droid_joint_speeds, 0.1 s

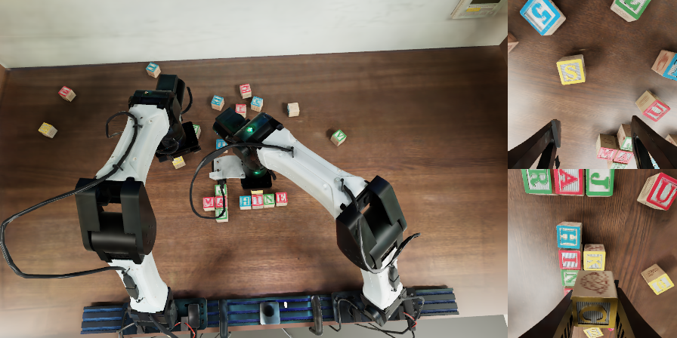R joints 41 118 101 -72 0 -50, 305 25 116, 2 2 -100, 100 5 2, 29. L joints -7 114 93 -67 0 -23, 386 204 104, 3 0 -100, 30 -95 1, 59. Camera 22 31 908, 36 -1 -93, -4 -100 -1

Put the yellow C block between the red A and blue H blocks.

[0.31, 0.22, 0.27, -0.09, -0.01, 0.26, 0.86, 0.17, 0.18, 0.22, -0.05, 0.00, 0.00, 0.41]
